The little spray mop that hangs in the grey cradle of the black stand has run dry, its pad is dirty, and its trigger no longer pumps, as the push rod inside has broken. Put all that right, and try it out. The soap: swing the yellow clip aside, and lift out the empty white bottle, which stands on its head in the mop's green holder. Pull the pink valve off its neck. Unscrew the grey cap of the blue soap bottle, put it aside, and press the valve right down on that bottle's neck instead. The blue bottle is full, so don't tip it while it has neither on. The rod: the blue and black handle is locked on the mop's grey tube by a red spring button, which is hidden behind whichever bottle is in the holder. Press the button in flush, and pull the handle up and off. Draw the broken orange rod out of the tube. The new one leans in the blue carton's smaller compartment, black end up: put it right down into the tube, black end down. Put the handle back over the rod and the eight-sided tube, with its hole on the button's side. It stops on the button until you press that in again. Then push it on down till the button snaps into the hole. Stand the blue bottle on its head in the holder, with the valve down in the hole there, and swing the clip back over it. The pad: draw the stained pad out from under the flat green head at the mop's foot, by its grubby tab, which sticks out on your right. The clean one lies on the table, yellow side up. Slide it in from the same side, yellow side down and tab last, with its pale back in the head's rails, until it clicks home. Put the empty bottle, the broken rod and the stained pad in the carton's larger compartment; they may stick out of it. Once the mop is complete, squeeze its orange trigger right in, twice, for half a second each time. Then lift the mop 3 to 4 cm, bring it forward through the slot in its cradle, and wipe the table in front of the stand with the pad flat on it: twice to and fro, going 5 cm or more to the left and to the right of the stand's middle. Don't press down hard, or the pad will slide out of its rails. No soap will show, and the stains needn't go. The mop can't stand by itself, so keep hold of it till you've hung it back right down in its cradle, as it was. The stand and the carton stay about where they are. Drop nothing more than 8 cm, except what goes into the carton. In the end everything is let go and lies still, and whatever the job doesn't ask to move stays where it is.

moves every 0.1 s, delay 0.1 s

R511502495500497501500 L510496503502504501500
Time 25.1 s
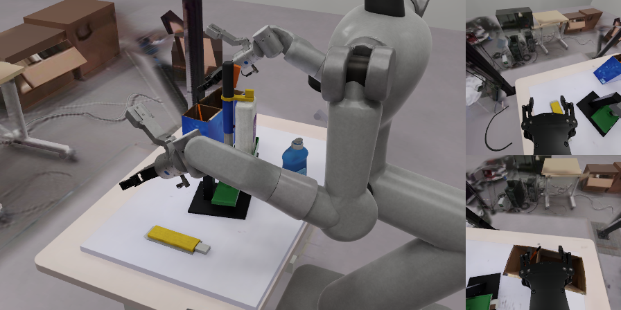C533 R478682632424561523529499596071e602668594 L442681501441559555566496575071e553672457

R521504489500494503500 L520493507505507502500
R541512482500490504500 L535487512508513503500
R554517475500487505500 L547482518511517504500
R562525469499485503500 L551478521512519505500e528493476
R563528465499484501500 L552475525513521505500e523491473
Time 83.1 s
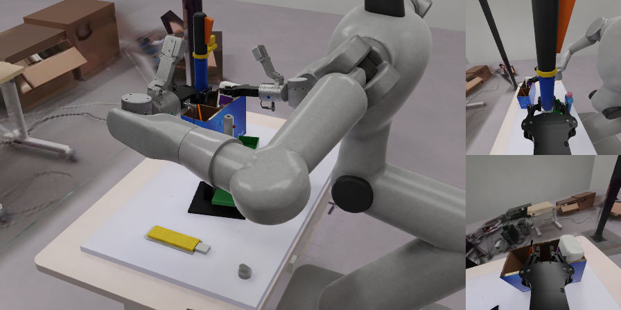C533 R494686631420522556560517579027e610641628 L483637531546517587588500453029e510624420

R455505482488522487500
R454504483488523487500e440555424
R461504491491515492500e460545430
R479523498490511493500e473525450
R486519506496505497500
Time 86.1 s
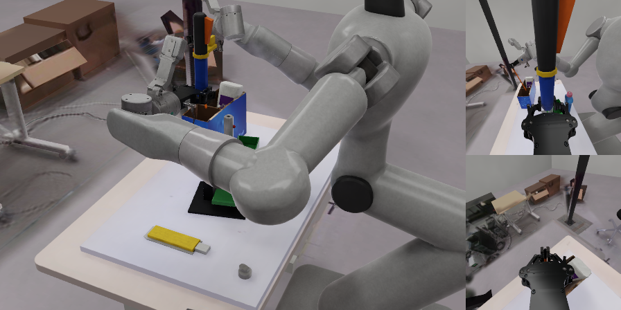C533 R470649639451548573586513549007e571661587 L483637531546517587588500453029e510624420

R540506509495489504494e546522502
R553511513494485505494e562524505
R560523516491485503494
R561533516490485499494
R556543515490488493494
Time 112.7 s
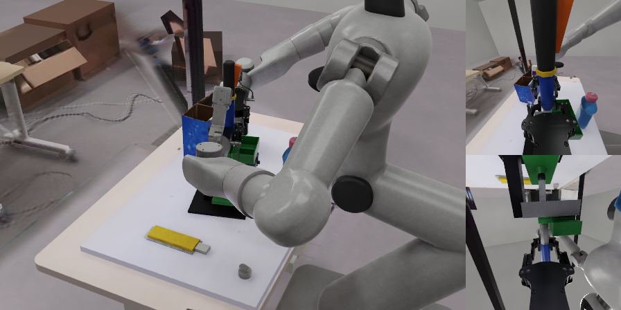C533 R499676556481514403598500481053e583633630 L499674552518517597598500481029e519638420

L500504499
L499504499
L500504499
L500504499
L500504499
L500504499499500499528
L499504499499500499528
L499504499500499500525
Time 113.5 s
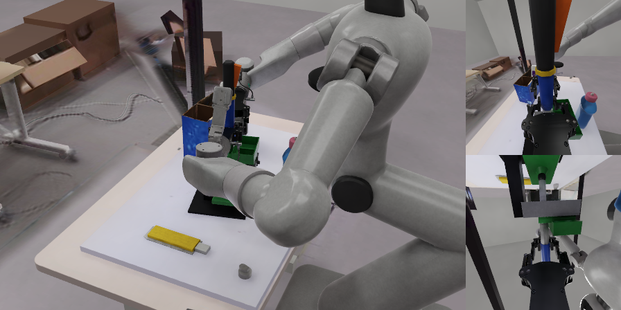C533 R499676556481514403598500481053e583632630 L499675551519518597598499481040e519638420

L498500500500499500508
hold
L498498500
L499497500
L499497501
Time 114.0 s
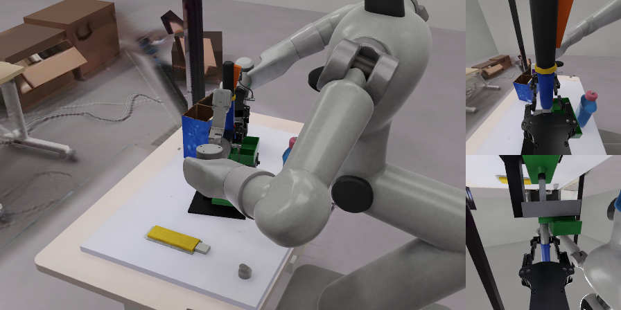C533 R499676556481514403598500481053e583632630 L499676551518518597598499482056e519638420

L498497500
L498498500
L498498500
L498498500
L498498500
L498498500
L498498500
L498498500
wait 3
R497493508 L498498490
R493485515 L497496480
R487471526500502500487 L504502466501500500500
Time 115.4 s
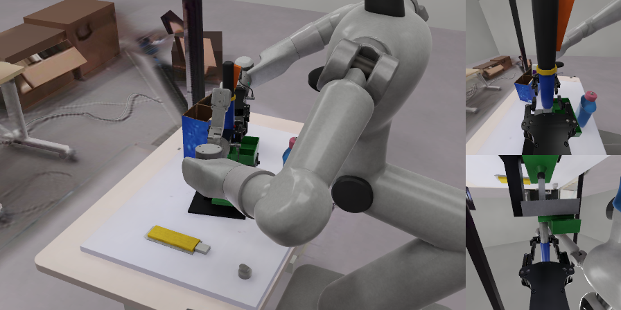C533 R499675557482514403598500482053e583631631 L498675549518518597598499482056e520636419

R484461532501502500487 L513508457503499499500
R489451528502505501468 L526521454503499498505
R494445520503508501475 L536530456504500498505
R501454513502508501467e524471517 L541541464502503499508
R502465508502506501480e519476512 L541546471499505500505
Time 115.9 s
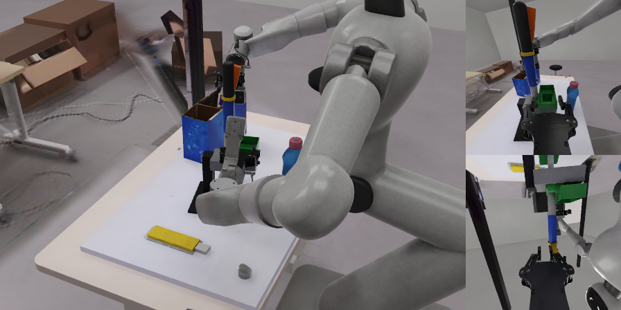C533 R495654569474516405596499474015e588622636 L508681529518510598598501482061e526628411

R502484504502503500491 L541548483500509501508
R500493502 L541551489501512502506e515537513
L538547510502512501500e514547523
L533541526502511499500
L525529541501510498500
